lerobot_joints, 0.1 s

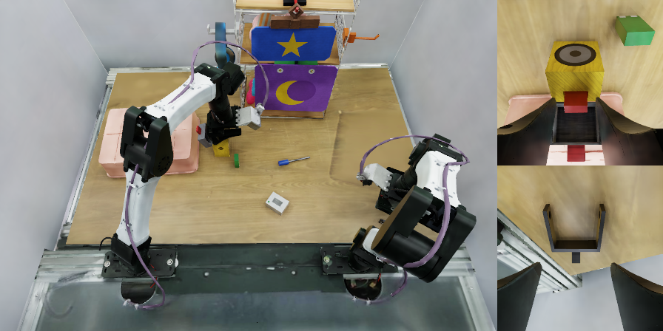R joints -35 70 43 -62 0 -99, 129 -438 74, 0 0 -100, 90 -44 0, 82. L joints -32 130 117 -74 5 58, 382 92 84, 0 -10 -99, -100 -1 0, 46. Camera -167 -19 861, 49 2 -87, -1 -100 -2
{"right_j1.pos": -35.4, "right_j2.pos": 70.1, "right_j3.pos": 43.0, "right_j4.pos": -62.5, "right_j5.pos": -0.2, "right_j6.pos": -99.3, "right_grip.pos": 100, "left_j1.pos": -32.1, "left_j2.pos": 129.8, "left_j3.pos": 116.8, "left_j4.pos": -73.8, "left_j5.pos": 4.6, "left_j6.pos": 58.0, "left_grip.pos": 57}

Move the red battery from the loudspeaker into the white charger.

{"right_j1.pos": -35.4, "right_j2.pos": 70.1, "right_j3.pos": 43.0, "right_j4.pos": -62.5, "right_j5.pos": -0.2, "right_j6.pos": -99.3, "right_grip.pos": 100, "left_j1.pos": -32.1, "left_j2.pos": 129.4, "left_j3.pos": 116.5, "left_j4.pos": -73.3, "left_j5.pos": 5.2, "left_j6.pos": 58.1, "left_grip.pos": 57}
